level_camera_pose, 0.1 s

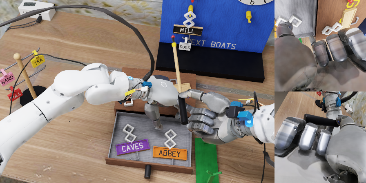R 107 630 457, -88 -4 48, 8 -99 7, 13, tips -39 -149 230, -39 -171 232, -15 -140 134, 6 -140 130, 26 -146 123. L 90 810 502, 8 100 -4, 80 -4 60, 51, tips -46 141 226, -46 203 228, -16 156 126, 5 157 121, 24 162 112. Camera 883, 0 80 60, 100 0 0
R527658364412496548508401507013t500500500i500500500m500500500r500500500l500500500 L522702376508600496580496560051t500500500i500500500m500500500r500500500l500500500

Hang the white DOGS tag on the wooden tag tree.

R527657364412496548508401507000 L519700378502599511583492555053i500499500
